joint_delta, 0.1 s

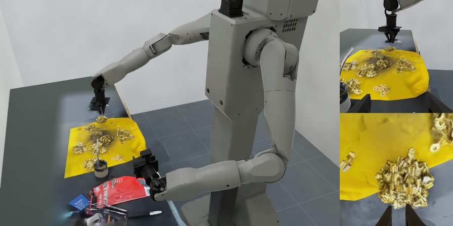R joints -35 -57 53 65 8 -28 65, 575 -540 55, 1 0 -100, 88 -48 1, 13. L joints 20 35 -38 -77 41 -13 69, 547 70 189, -1 -100 0, -100 1 1, 53. Torso joints -43. Base. Camera 861 1073 1138, -34 -75 -57, -91 42 0

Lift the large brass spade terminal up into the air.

R499501501500500500503499 L500500500500500500500499 B500500500
